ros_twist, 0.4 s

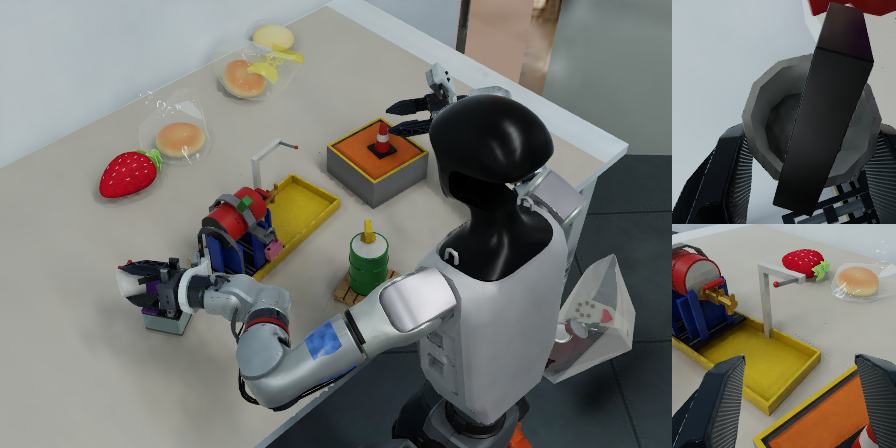R 355 -183 180, 63 76 -16, 77 -64 -2, 50. L 377 340 140, 84 52 -19, -32 17 -93, 44. Camera -424 649 1089, 52 -47 -72, -67 -74 0

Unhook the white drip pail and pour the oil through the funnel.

right_twist: {linear: {x: 0.000, y: 0.000, z: 0.000}, angular: {x: 0.00, y: 0.00, z: 0.00}}
right_gripper: {position: 0.050}
left_twist: {linear: {x: -0.019, y: 0.051, z: -0.004}, angular: {x: -0.70, y: -0.02, z: 0.23}}
left_gripper: {position: 0.034}
